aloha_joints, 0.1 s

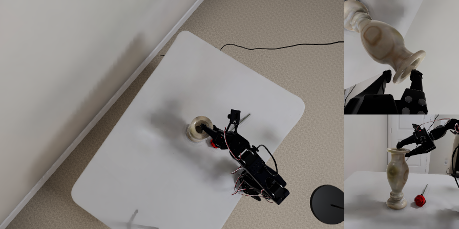R joints 4 -42 25 50 35, 243 -8 196, 82 -6 -57, 52 51 69, 29. Camera 261 136 975, 12 -12 -99, -74 -68 0
[0.066, -0.741, 0.444, 0.865, 0.606, 0.26]

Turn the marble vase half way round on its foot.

[0.063, -0.744, 0.455, 0.866, 0.601, 0.21]
